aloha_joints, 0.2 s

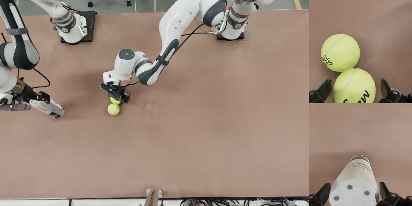R joints -5 7 1 -128 1 135 -4, 541 -558 171, 0 0 -100, 1 -100 0, 85. L joints -60 69 3 -56 2 151 -29, 480 -213 25, 28 -32 -90, -52 -84 14, 85. Camera 864 34 1031, -34 -2 -94, 1 100 -2
[-1.047, 1.201, 0.046, -0.981, 0.032, 2.639, -0.506, 1.00, -0.094, 0.116, 0.022, -2.229, 0.011, 2.355, -0.065, 1.00]

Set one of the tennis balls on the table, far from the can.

[-1.047, 1.201, 0.046, -0.981, 0.032, 2.638, -0.506, 1.00, -0.095, 0.097, 0.022, -2.219, 0.010, 2.323, -0.065, 1.00]
